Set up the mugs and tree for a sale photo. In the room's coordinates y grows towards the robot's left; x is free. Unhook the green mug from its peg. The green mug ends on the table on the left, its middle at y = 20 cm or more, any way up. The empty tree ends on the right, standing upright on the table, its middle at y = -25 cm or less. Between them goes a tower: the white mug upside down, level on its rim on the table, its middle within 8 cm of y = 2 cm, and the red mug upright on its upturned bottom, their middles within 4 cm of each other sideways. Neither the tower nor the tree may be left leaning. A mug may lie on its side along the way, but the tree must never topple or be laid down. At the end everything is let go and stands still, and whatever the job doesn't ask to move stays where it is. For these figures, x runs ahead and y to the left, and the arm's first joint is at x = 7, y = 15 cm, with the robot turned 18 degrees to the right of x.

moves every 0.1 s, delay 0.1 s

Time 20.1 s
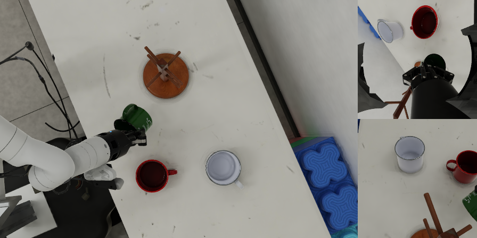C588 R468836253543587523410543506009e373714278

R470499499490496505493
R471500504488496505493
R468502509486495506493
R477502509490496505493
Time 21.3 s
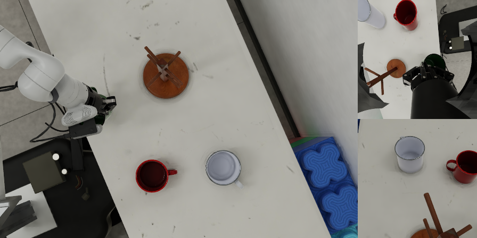C588 R442841271518597485404514476009e363729333

R495505534489495505493
R498502520493497503493
R499502520493497503493
R498504528491497504493
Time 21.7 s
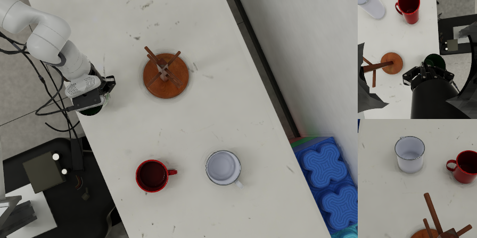C588 R441842282514596475405505470009e360741348

R498506535489495505493
R500503521493497503493
R500503521493497503493e495520517
R498504529491496504493
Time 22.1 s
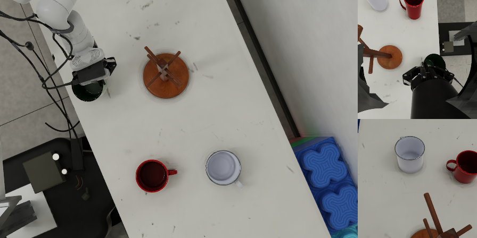C588 R440844293509593464406496466009e357752359

R498506536490495505493
R500502521494497503493
R500504519494497503493
R498506522493498503493
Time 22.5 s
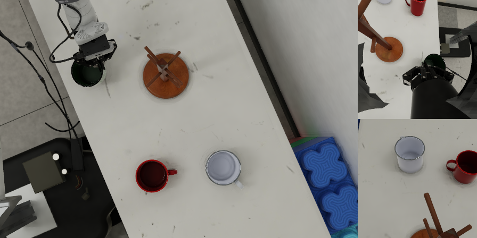C588 R439847306506589454408486462009e356763366

R499508523493497503493
R500506518494497503493
R500504512496498502493
R500506506
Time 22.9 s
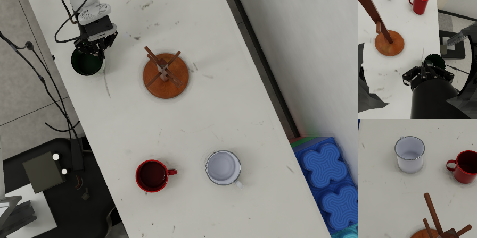C588 R439849312504586448410481461009e355768370

R499508503
R499508502
R500506501499500501493
R500505501
